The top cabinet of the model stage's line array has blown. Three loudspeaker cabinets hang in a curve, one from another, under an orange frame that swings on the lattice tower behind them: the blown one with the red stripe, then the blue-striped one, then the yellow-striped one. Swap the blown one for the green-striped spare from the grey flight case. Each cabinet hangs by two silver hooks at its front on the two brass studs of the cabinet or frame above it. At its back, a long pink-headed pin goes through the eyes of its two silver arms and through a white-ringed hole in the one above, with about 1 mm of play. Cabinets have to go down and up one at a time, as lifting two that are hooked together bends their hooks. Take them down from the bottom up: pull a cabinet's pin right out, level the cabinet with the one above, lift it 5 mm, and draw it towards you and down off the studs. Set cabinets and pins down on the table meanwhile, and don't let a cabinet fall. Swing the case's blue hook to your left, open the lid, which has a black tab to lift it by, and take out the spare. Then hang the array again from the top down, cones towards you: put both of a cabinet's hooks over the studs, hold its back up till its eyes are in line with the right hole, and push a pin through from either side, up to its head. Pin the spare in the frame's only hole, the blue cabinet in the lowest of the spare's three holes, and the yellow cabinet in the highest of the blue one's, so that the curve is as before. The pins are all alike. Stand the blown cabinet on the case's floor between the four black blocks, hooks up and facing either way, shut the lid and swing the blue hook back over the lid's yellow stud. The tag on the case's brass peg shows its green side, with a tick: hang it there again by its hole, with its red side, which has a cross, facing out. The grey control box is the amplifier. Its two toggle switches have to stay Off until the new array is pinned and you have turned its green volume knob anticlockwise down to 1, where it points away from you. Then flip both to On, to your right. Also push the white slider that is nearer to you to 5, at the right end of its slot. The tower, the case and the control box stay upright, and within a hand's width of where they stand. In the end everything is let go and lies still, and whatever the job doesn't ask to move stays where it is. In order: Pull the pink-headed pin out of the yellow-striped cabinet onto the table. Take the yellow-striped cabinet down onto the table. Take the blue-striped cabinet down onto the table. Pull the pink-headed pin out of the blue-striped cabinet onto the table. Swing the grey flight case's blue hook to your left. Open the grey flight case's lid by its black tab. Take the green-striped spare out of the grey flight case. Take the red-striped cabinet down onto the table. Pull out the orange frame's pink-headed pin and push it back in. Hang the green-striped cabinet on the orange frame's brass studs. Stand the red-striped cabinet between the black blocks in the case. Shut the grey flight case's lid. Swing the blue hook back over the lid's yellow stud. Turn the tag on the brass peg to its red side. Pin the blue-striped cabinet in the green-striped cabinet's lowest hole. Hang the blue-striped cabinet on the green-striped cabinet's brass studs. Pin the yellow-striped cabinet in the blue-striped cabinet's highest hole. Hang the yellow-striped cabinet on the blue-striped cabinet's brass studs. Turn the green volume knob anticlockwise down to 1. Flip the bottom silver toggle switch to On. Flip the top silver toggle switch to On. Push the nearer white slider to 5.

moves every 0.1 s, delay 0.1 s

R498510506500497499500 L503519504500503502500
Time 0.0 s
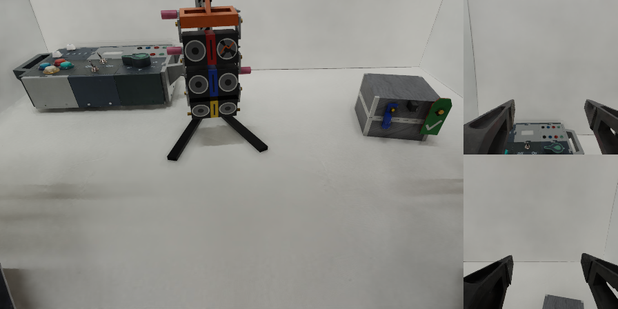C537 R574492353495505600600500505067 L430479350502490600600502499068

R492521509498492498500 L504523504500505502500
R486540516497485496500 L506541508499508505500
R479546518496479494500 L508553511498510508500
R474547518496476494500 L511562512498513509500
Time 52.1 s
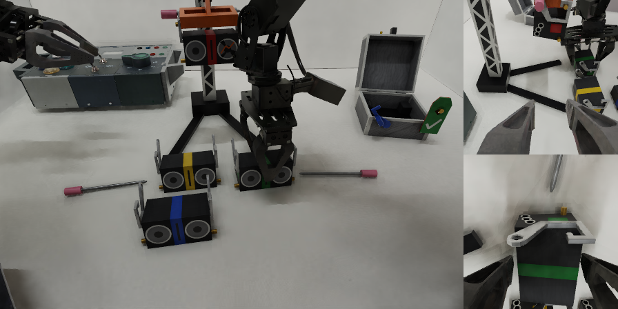C537 R512577336504599487519486403067 L447539360592537513513501401029

R501501498
R501501498
R502501499
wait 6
R501483501
R502466501
R504450500499502500500
R506444498499505500500
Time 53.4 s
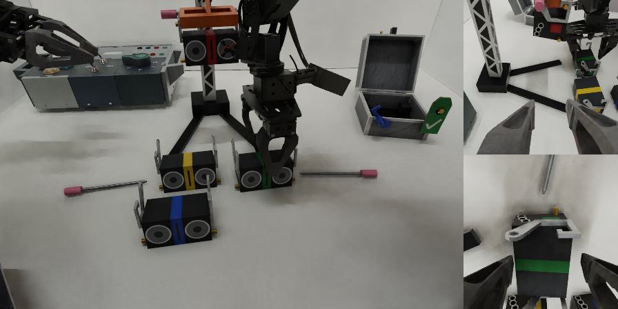C537 R514569334505599485519484403067 L447539360592537513513501401029

R506456503511489503500
R506469510524472506500
R505480513530460507500
R502485512530456506500
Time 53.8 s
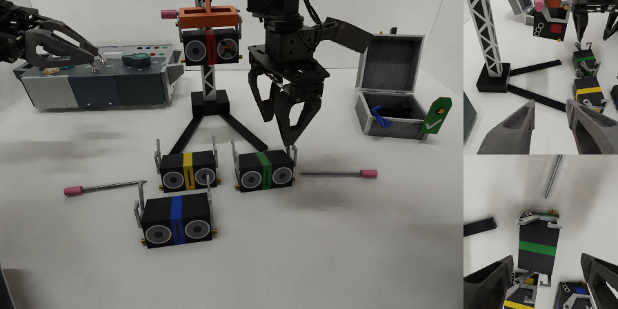C537 R517558336502600506543504410067 L447539360592537513513501401029

R503487514529457505500
R504488514527459504500
R503488514525460503500
R503488513524461503500
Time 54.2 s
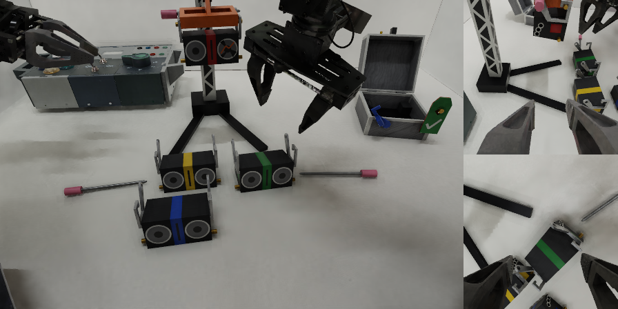C537 R519555339486593534580531448067 L447539360592537513513501401029

R504488514523463503500
R505488515522465503500
R506489514521467502500
R505489513520469502500
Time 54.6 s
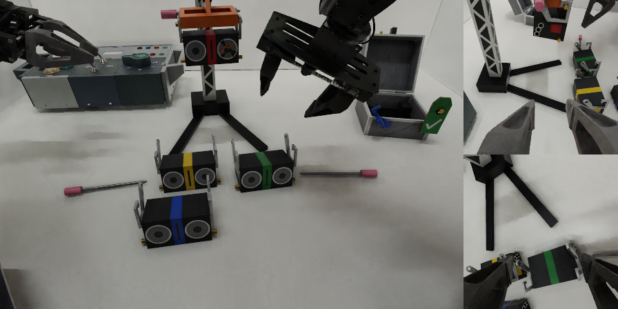C537 R522551344463580547591541502067 L447539360592537513513501401029

R505489512520470502500
R505489512520471502500
R505489512519473503500
R505489512518474504500
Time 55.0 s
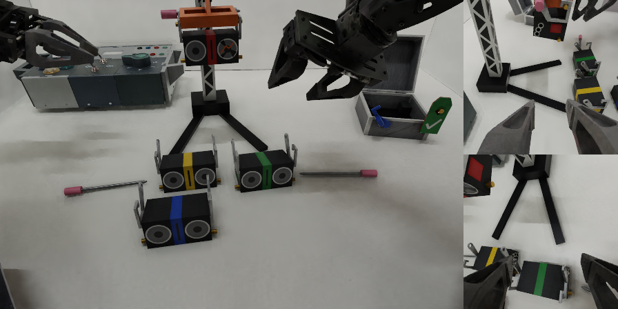C537 R524548348446569549584538538067 L447539360592537513513501401029

R505491510517473504500 L519486506501500503500
R505491510516473504500 L538473513503500505500
R504490511516472505500 L551465515504501506500
R503488514517472506500 L552465515504501505500
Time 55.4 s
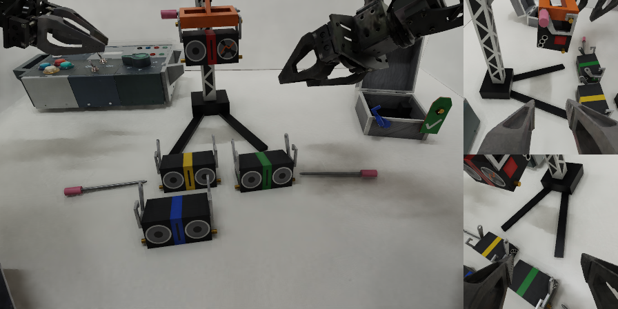C537 R527547351429558540564531570067 L456533363590542513513503401029

R503488515517470508500 L540475513504500504500
R502487516518468509500 L530484511503500502500
R501487517519465510500 L524492508
R500487516520463510500 L521495507
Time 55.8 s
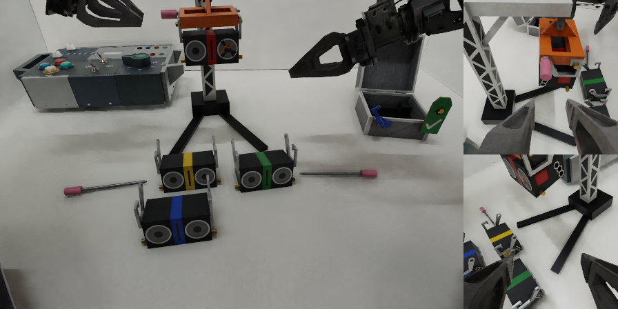C537 R527544355412545519529518594067 L468527366588545514512506401029

R497488516521458509500 L514496505
R494487517523455509500 L508496504
R481487524514473506500 L503497504
R468487530505492503500 L501497504
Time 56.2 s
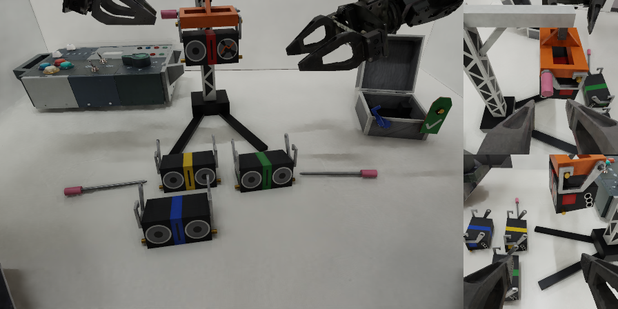C537 R525541361408536486484497599067 L471527367588545514512506401029

R457488527 L501497503
R454489524 L501498502
R461491516 L501499501
R466492509
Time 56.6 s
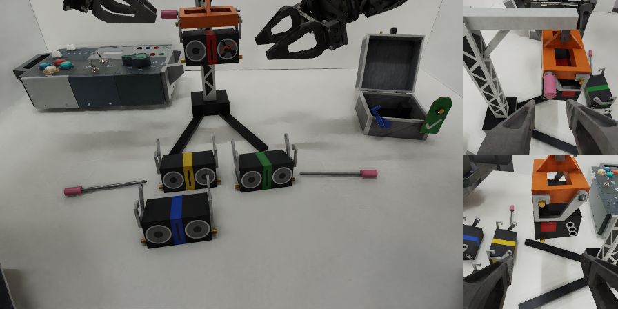C537 R511539367408536485483497598067 L471526367588545514513507401029

R480493506
R490493505
R496492507
R497492507
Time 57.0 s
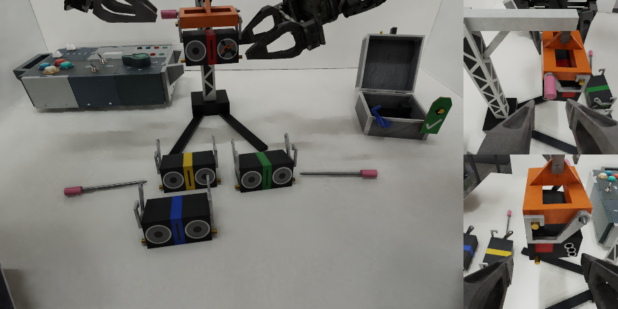C537 R506539367408536485482497598067 L471526367588545514513507401029

R498493507
R498494504
R499496502
R499497501
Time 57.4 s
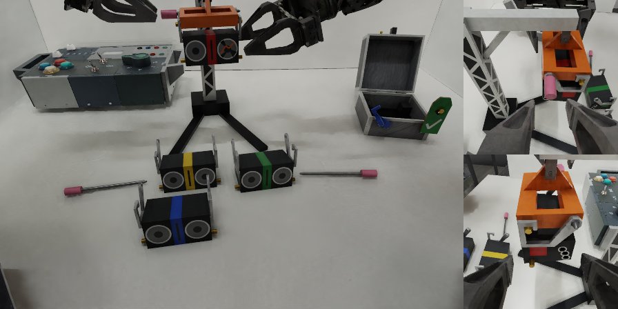C537 R506538368407535486484496599067 L471526367588545514513507401029

hold
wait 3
R494500499 L506500501
R488500498499499500500 L513500501
R483500497 L518499501499500500495
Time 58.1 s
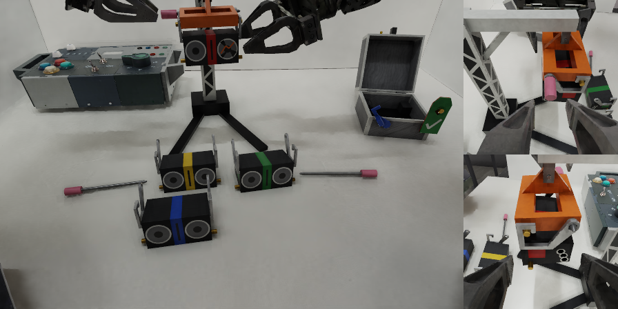C537 R504537369407534486484496599067 L473526368588545514513507401029

R481501496 L519499501499500500495
R488502498 L512499501
R494503499 L505499501
R499503500
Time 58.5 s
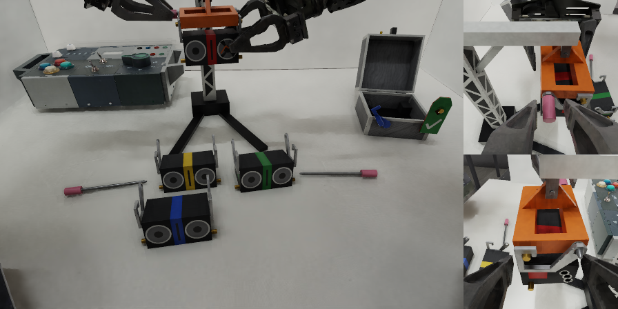C537 R500537367407534485482497598067 L478526368588546514512507401025

R499503500
R499502500
R499503500
hold
hold
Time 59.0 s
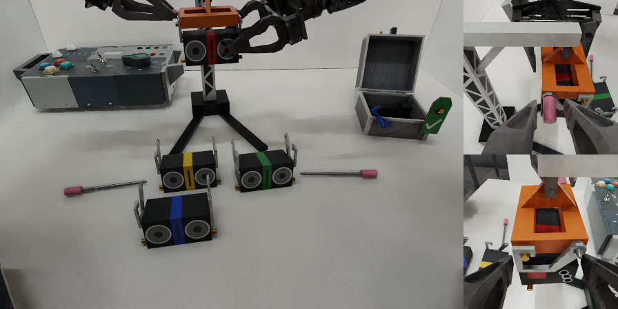C537 R500537368407534485483497598067 L478526368588545514513506401025

hold
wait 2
R500500500499500500493 L500500501500500500491
R500500500499500500493 L500500501500500499491
R500499500500500500460 L500500501500500499486
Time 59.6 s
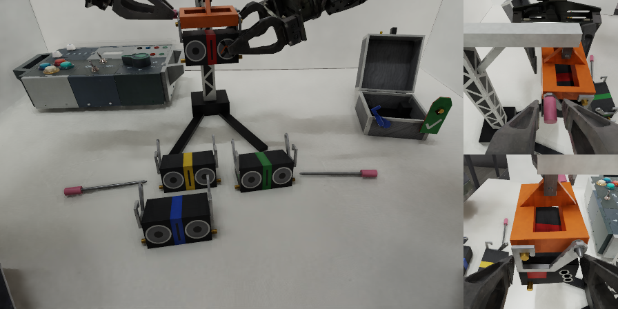C537 R499538368407535485483497598061 L478526368588545514513507401017

R500500500500500500460 L499501500500500499490
R500500500500500500460 L500502500500500500495
R500500500500500500460
R500500500500500500460 L500502500
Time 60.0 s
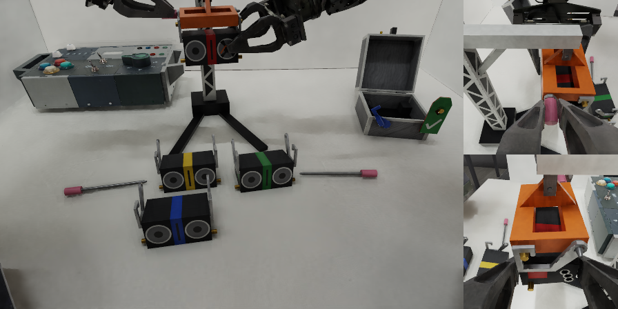C537 R499538368407534485483497598054 L478526368588545514513506401011

L490502498
L480502497
L465502496
L456503494
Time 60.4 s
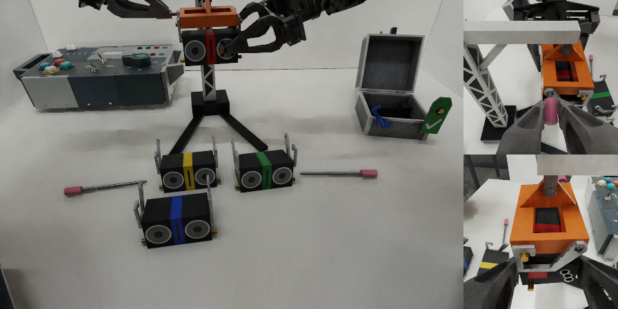C537 R499538368407534485483497598054 L473526368589544514512507401011

L452502493
L451503493
L454503494
L458503496
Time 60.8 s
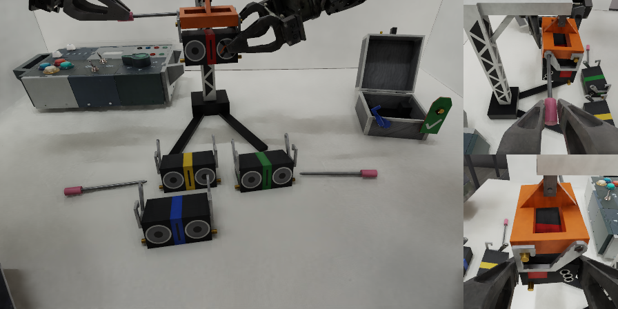C537 R499538368407534485483497598054 L458526365589544514513506401011

L473502503
L485501509
L495501508
L498501504
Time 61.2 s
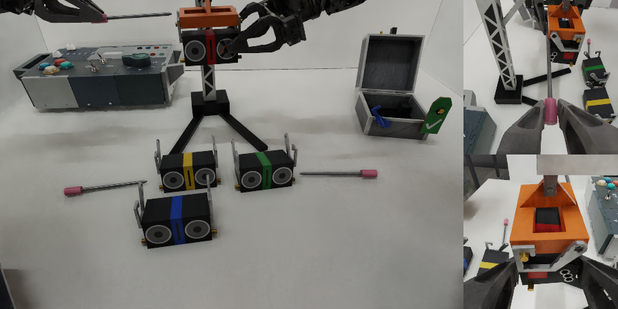C537 R499538368407534485483497598054 L451527367589544515513507401011

hold
hold
hold
R501499496493500499490
R501499492486501498490
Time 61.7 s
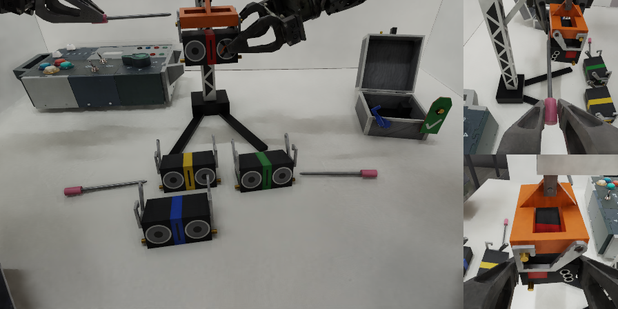C537 R499538367408535484483500599054 L450527367589544515513507401011

R502498489482501498490
R502497489482500498490
R502496489482500497490
R502496488482500497490
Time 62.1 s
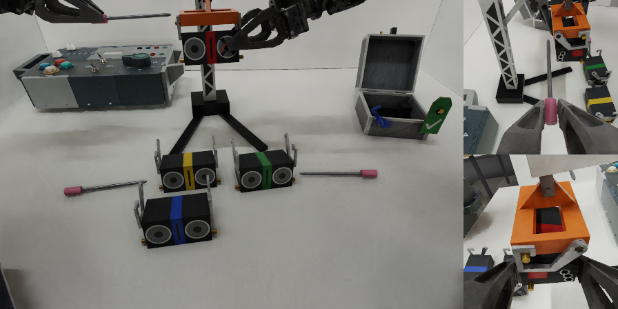C537 R500537363409534478485523596054 L450527367588544515513507401011

R501494489482499498490
R501493489482499498490
R501492493486500498490
R500492496490500499490
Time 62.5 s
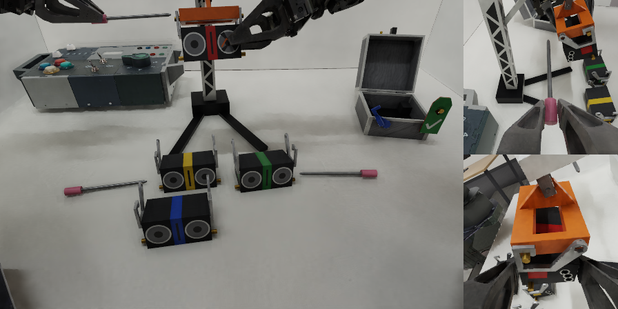C537 R501536359410532471487544589054 L450527367588544515513507401011

R500492495495499500490
R501492493
R501491491
R502491489
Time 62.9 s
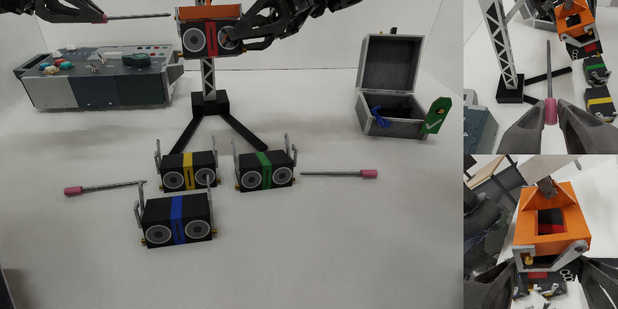C537 R501535358410531469487548586054 L450527367588544515513507401011

R502492490
R501494492
R501495495
R500496495
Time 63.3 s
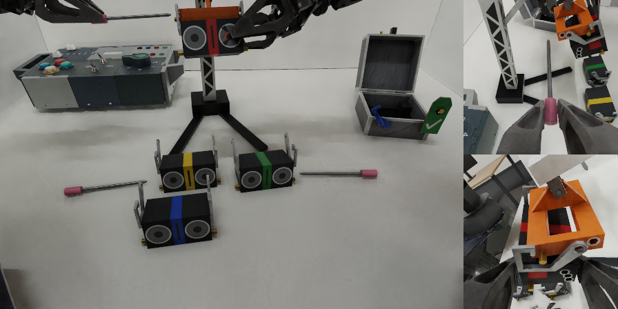C537 R501534357410531469487549586054 L450527367588544515513506401011

R500495495
R500497496
R500498498
hold
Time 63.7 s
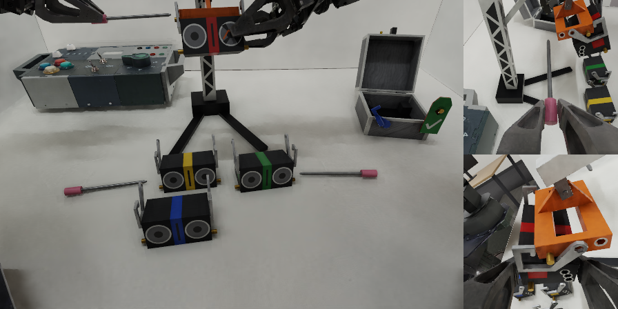C537 R501533356410531469486549586054 L450527367588544515513506401011

hold
hold
R500504499
R500509497
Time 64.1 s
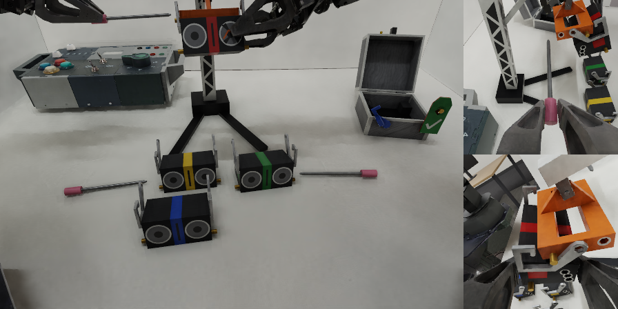C537 R502533355410530469486548587054 L450527367588544515513506401011

R500516496502500500490
R500521496504500501490
R500528495507501501490
R500531494508501501490
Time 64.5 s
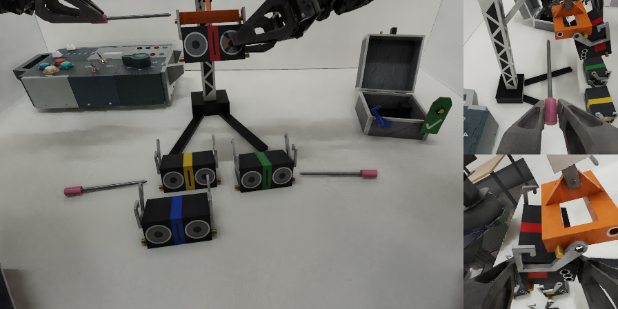C537 R502537354409531471484541590054 L450527367588544515513506401011

R501527485512501501490
R503522476516501501490
R510519466515501501490
R515515460513500501490
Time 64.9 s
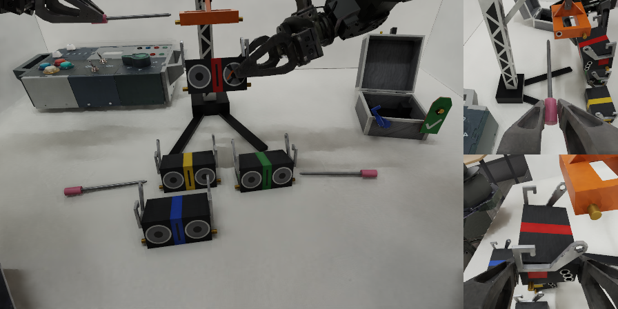C537 R503545347408533477484521596054 L450527367588544515513506401011

R525517454507501500490
R533519450
R539521448
R540521447499502499490
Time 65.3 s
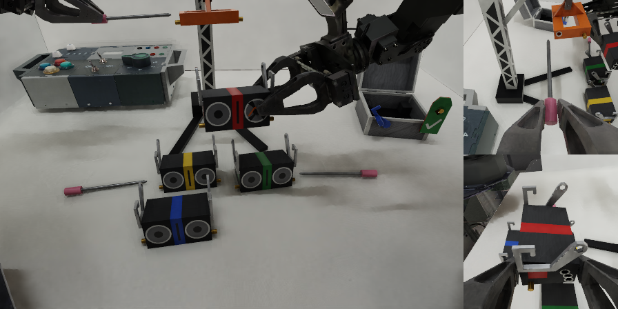C537 R513550331408534480483512598054 L450527367588544515513506401011

R536524449
R533528451
R524538462496500499490
R516546471495500500490
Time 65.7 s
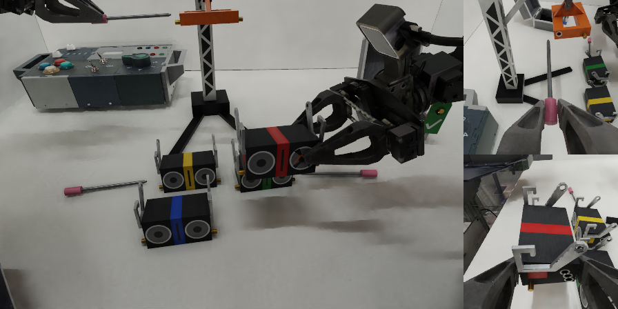C537 R524558318408535482484508598054 L450527367588544515513506401011

R508552480494500500490
R504554486494500499490
R502543493495500499490
R502530495496500500490
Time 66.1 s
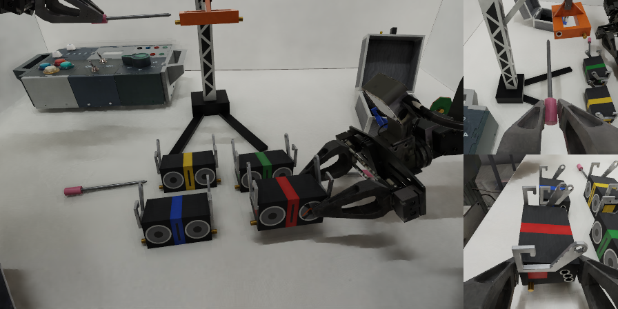C537 R526575314408535482484510598054 L450527367588544515513506401011

R502516494496500500490
R501508493496500500490
R501505493497499500515
R501504492497499500515
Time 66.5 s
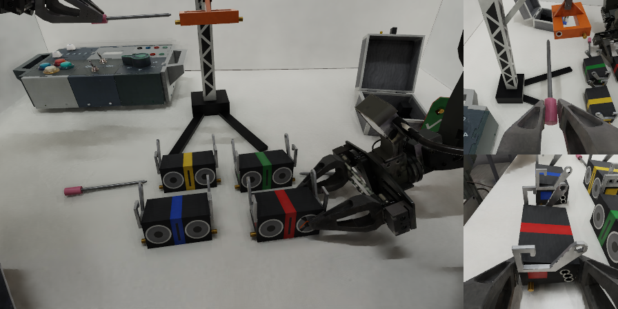C537 R526578315408535482485510598054 L450527367588544515513506401011

R501503493497499500513
R501503492497499500500
R501502493
R501502495
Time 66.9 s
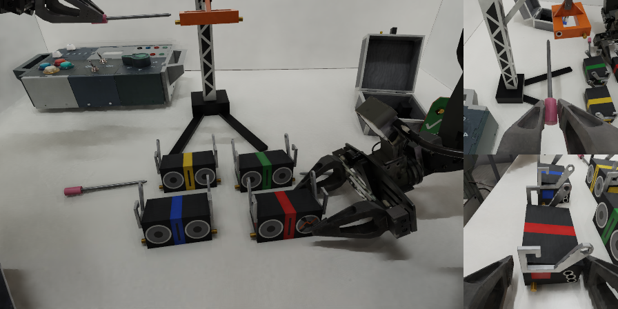C537 R526579313408535481484512598067 L450527367588544515513506401011

R501501498
hold
hold
hold
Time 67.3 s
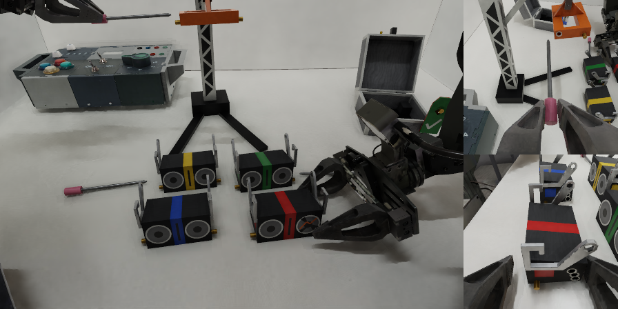C537 R526579313408535481484513598067 L450527367588544515513506401011

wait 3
R510486506
R521473511
R523457514
R519447509
R505453517
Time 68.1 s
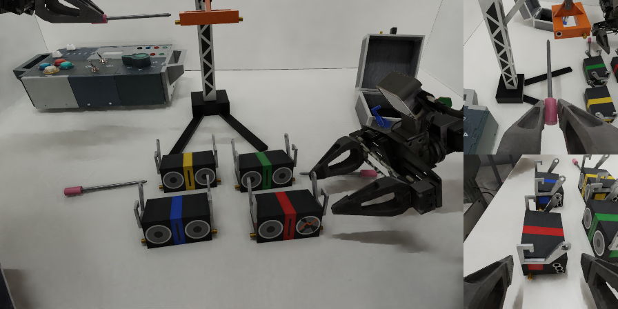C537 R533567318408535482485513598067 L450527367588544515513506401011

R495464530501498501500
R487481545501497501500
R483491556502497501500
R485503549502497501500
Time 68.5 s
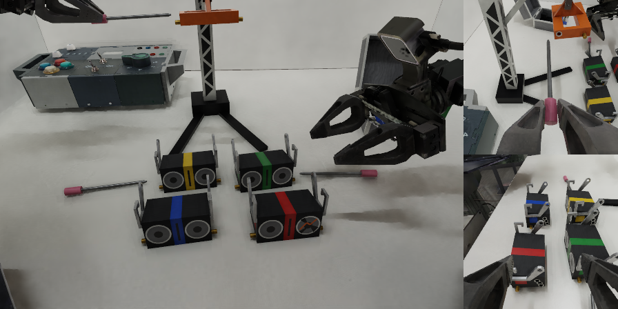C537 R531559330408535479483514598067 L450527367588544515513506401011

R487512538
R492521523
R494526515
R496530509
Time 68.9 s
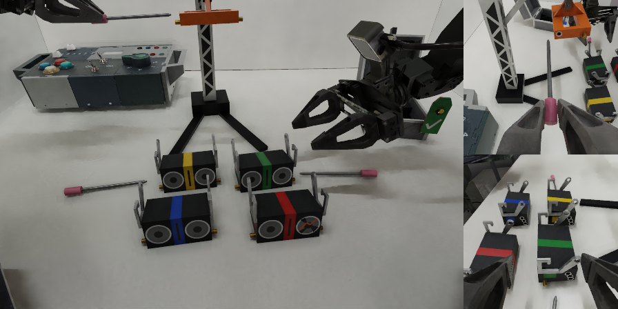C537 R528565338409534478481514597067 L450527367588544515513506401011

R497531506
R497520505
R497509505
R497501506
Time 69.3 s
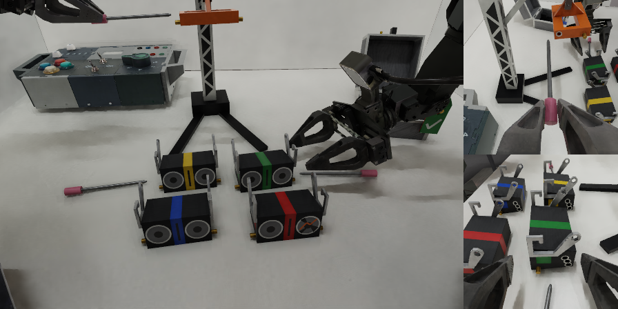C537 R528573339409534478481514597067 L450527367588544515513506401011

R497499506
R497499505
R498499504
R499499503
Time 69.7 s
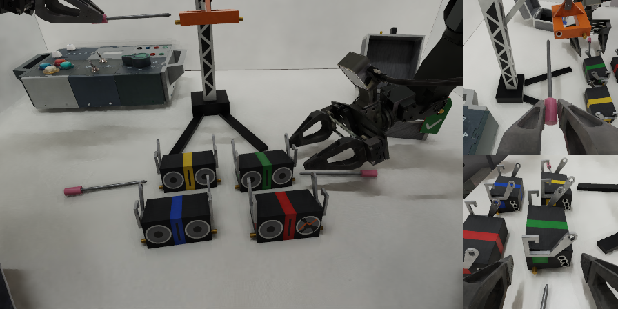C537 R528573340409534478482513597067 L450527367588544515513506401011

R500499502
hold
hold
hold
R494504499 L499500499495499500490
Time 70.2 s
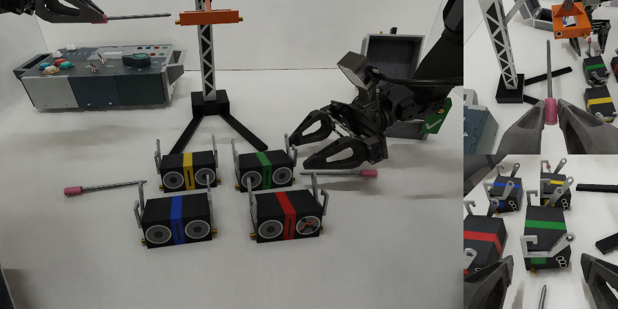C537 R528573340408534478482513597067 L450527367588544515513506401011

R488508498 L498501497490499499490
R485511495 L498501496487499499504
R487510495 L497501497487499499500
R488510496 L497501499492499500490
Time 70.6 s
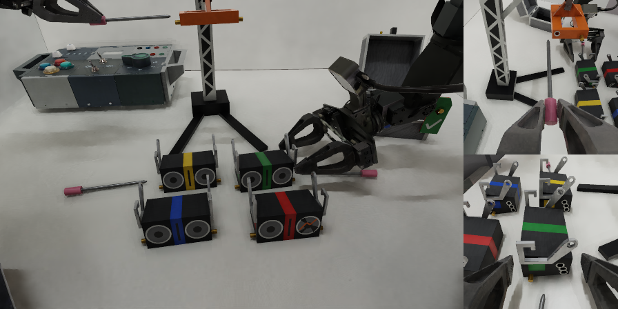C537 R523576339409534478481512597067 L450527366589545510515492401011

R489510496 L498501501497500500490
R493507497500500500491 L498500502500500500504
R497504498500500500491 L498500501
R500502499500500500494 L498499502500500500490
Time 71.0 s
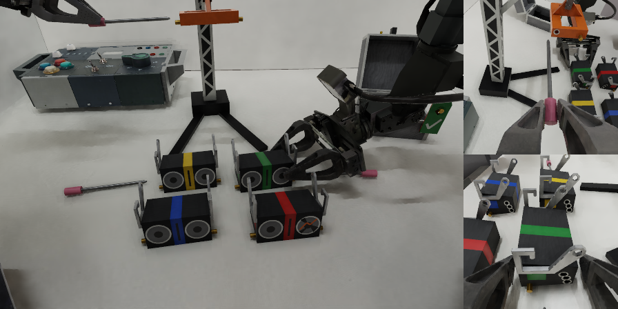C537 R520578338408534478481512598059 L450528365589545508515489402011

L498499502
R501502498 L498499501500500500504
R501502498
R501501499499500500460 L499500500500500500490
